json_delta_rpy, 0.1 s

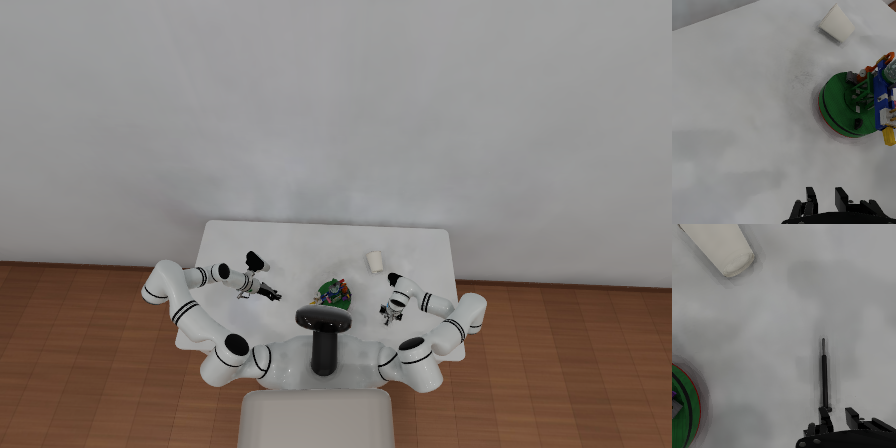R 242 -246 77, 6 -2 -100, -33 -94 0, 22. L 301 201 150, 10 -44 -89, -68 -68 26, 24. Camera -149 -22 1473, 50 0 -86, 1 -100 1

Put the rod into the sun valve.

{"right": {"position": {"x": 1.1, "y": -0.7, "z": -4.6}, "rotation": {"roll": 0.0, "pitch": -0.5, "yaw": -0.8}}, "left": {"grip": 0.38}}
